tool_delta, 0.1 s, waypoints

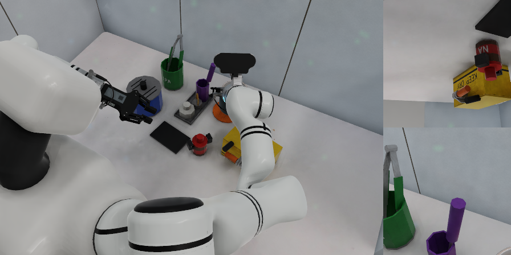R 92 703 653, -9 67 74, 99 9 5, 7. L -110 636 503, 88 41 -24, 27 0 96, 27. Camera 835, 0 81 59, 100 0 0

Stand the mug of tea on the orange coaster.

R491496530501500499493 L500500500500500500499
